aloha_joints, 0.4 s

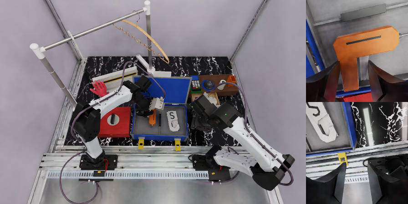R joints 41 57 64 -80 13 53, 131 -202 189, 38 1 -92, -21 -97 -9, 37. L joints -39 101 78 -54 28 63, 253 45 99, -12 -49 -86, -97 25 0, 46. Camera -171 12 947, 50 0 -86, 0 -100 0
[-0.675, 1.767, 1.365, -0.940, 0.480, 1.094, 0.54, 0.722, 0.988, 1.126, -1.400, 0.232, 0.919, 0.44]

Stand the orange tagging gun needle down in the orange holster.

[-0.658, 1.533, 1.244, -0.772, 0.581, 1.126, 0.35, 0.583, 1.099, 1.336, -1.309, -0.102, 0.624, 0.58]
